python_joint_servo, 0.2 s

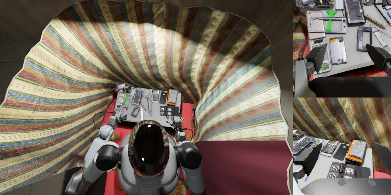R joints -124 77 34 134 9 7 -1, 296 -217 244, 95 13 -27, 13 -99 1, 92. L joints 104 -51 -37 -132 -32 40 -1, 320 231 146, 62 -23 -75, -37 -93 -2, 75. Camera 65 4 1335, 32 0 -95, -2 -100 -1
right.servo_j([-2.168, 1.339, 0.598, 2.335, 0.156, 0.124, -0.023])
right.gripper.move(0.092)
left.servo_j([1.814, -0.883, -0.642, -2.309, -0.552, 0.699, -0.011])
left.gripper.move(0.075)

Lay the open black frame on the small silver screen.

left.servo_j([1.656, -0.779, -0.429, -2.262, -0.683, 0.725, -0.194])
left.gripper.move(0.074)
